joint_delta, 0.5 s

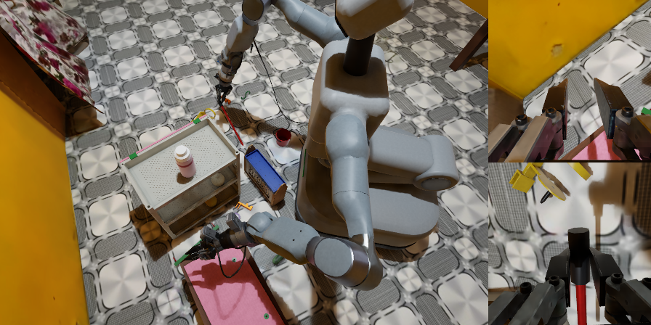R joints 44 76 -159 81 -136 -23 -4, 527 -310 208, 22 20 -96, -80 -52 -29, 18. L joints 4 3 80 -113 -65 -7 -50, 443 545 353, 82 39 -41, 17 -86 -49, 23. Camera 208 707 1366, 9 -49 -87, -98 -18 0

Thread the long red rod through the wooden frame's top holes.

R501537502477431486499482 L500500500500500500500501
